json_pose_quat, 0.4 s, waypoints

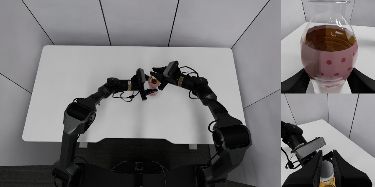R 444 -62 235, 45 84 -30, 88 -48 -4, 17. L 433 -69 106, 18 -92 -36, -98 -20 1, 61. Camera 40 -7 1014, 35 1 -94, 2 -100 0
{"right": {"position": [0.444, -0.062, 0.235], "rotation": [0.313, -0.701, -0.402, -0.500], "gripper": 0.017}, "left": {"position": [0.433, -0.069, 0.106], "rotation": [0.361, 0.640, -0.519, 0.436], "gripper": 0.061}}

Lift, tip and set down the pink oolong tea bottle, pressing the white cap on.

{"right": {"position": [0.441, -0.066, 0.206], "rotation": [0.297, -0.722, -0.407, -0.474], "gripper": 0.016}, "left": {"position": [0.434, -0.071, 0.119], "rotation": [0.367, 0.630, -0.520, 0.445], "gripper": 0.021}}
